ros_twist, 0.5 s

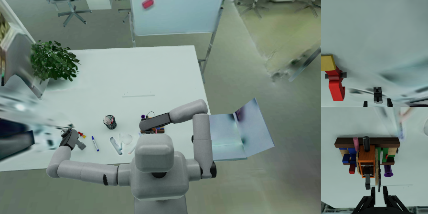R 408 59 170, 50 1 -87, 2 100 2, 15. L 431 708 42, 47 52 -71, -74 67 0, 42. Camera -170 4 1345, 51 -3 -86, -6 -100 0

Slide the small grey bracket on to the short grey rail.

right_twist: {linear: {x: 0.000, y: 0.000, z: 0.000}, angular: {x: 0.00, y: 0.00, z: 0.00}}
right_gripper: {position: 0.016}
left_twist: {linear: {x: 0.015, y: 0.017, z: -0.026}, angular: {x: 0.00, y: 0.00, z: 0.00}}
left_gripper: {position: 0.041}
